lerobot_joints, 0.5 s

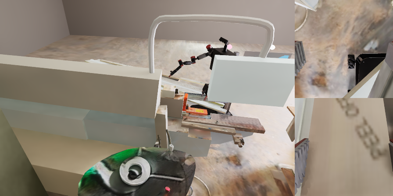R joints 140 -60 -130 -70 14 82 63, 550 -503 102, 46 -42 -78, -68 -74 0, 58. L joints -107 -84 107 -132 -8 130 -22, 391 401 230, 29 -1 -96, 0 -100 1, 70. Camera 1347 2086 1412, -13 -83 -55, -99 16 0
{"right_j1.pos": 139.9, "right_j2.pos": -59.8, "right_j3.pos": -130.0, "right_j4.pos": -70.5, "right_j5.pos": 14.1, "right_j6.pos": 82.0, "right_j7.pos": 63.3, "right_grip.pos": 83, "left_j1.pos": -107.0, "left_j2.pos": -83.8, "left_j3.pos": 107.0, "left_j4.pos": -132.3, "left_j5.pos": -8.3, "left_j6.pos": 130.2, "left_j7.pos": -22.2, "left_grip.pos": 100}

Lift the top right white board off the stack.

{"right_j1.pos": 138.9, "right_j2.pos": -60.2, "right_j3.pos": -129.2, "right_j4.pos": -76.5, "right_j5.pos": 13.8, "right_j6.pos": 88.0, "right_j7.pos": 65.0, "right_grip.pos": 25, "left_j1.pos": -107.0, "left_j2.pos": -83.8, "left_j3.pos": 107.0, "left_j4.pos": -132.3, "left_j5.pos": -8.3, "left_j6.pos": 130.2, "left_j7.pos": -22.2, "left_grip.pos": 100}
